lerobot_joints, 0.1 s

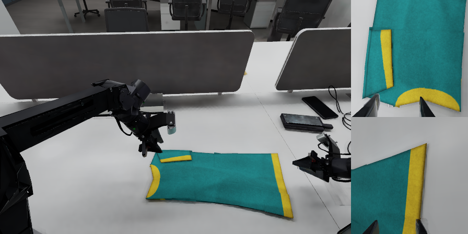R joints -49 95 58 -51 -47 -30, 276 -437 78, 54 46 -71, -14 -78 -61, 35. L joints -30 111 98 -61 25 58, 339 24 140, -3 -49 -87, -100 3 2, 40. Camera -35 -5 621, 72 -4 -69, -6 -100 0
{"right_j1.pos": -48.8, "right_j2.pos": 95.1, "right_j3.pos": 57.9, "right_j4.pos": -50.8, "right_j5.pos": -46.9, "right_j6.pos": -30.2, "right_grip.pos": 40, "left_j1.pos": -30.0, "left_j2.pos": 110.8, "left_j3.pos": 98.1, "left_j4.pos": -60.6, "left_j5.pos": 25.0, "left_j6.pos": 58.5, "left_grip.pos": 45}

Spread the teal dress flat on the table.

{"right_j1.pos": -47.5, "right_j2.pos": 97.1, "right_j3.pos": 63.7, "right_j4.pos": -58.6, "right_j5.pos": -45.0, "right_j6.pos": -38.8, "right_grip.pos": 41, "left_j1.pos": -29.9, "left_j2.pos": 111.3, "left_j3.pos": 97.7, "left_j4.pos": -59.7, "left_j5.pos": 25.0, "left_j6.pos": 58.4, "left_grip.pos": 44}
